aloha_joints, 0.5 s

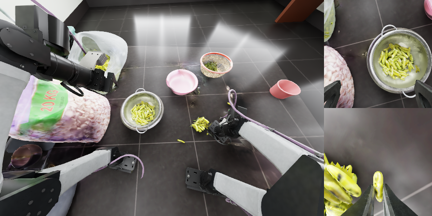R joints -13 88 40 -36 -10 25, 241 -254 28, 12 16 -98, -59 -78 -20, 11. L joints 12 74 90 -79 6 12, 273 271 311, 46 -1 -89, -2 -100 1, 90. Camera 68 -12 604, 43 11 -89, 20 -98 -3
[0.215, 1.295, 1.577, -1.386, 0.109, 0.201, 1.00, -0.225, 1.544, 0.694, -0.636, -0.179, 0.430, 0.12]

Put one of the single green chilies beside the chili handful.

[0.215, 1.295, 1.577, -1.386, 0.109, 0.201, 1.00, -0.222, 1.561, 0.646, -0.566, -0.188, 0.428, 0.11]
